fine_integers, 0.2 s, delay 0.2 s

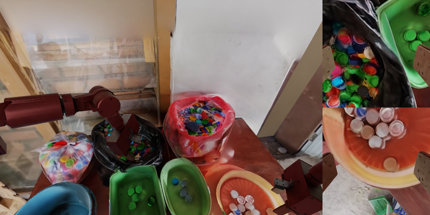R 426 -384 130, -4 27 -96, 85 -49 -17, 74. L 606 120 179, 2 -25 -97, -96 27 -9, 74. Base. Head 0 38. Camera 221 4 710, 78 1 -63, 0 -100 -2
42616,-38369,13018,-25094,-14226,-1454,7400,60609,12019,17946,17897,-23942,3271,7388,0,0,0,5,6638

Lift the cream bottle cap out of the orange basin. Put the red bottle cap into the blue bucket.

42593,-38358,13004,-25095,-14209,-1458,7400,60608,12012,17938,17900,-23928,3278,7400,1921,739,-70,0,6627
